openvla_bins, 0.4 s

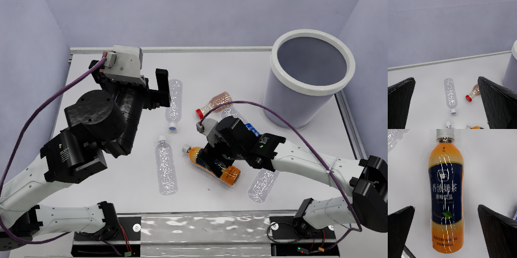R 67 89 917, -55 6 84, 54 -74 40, 86. L -104 -124 590, 15 -89 43, 99 14 -6, 85. Camera 945, 0 -49 -87

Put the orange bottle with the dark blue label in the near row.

128 152 169 106 155 114 254 128 128 128 128 128 128 255
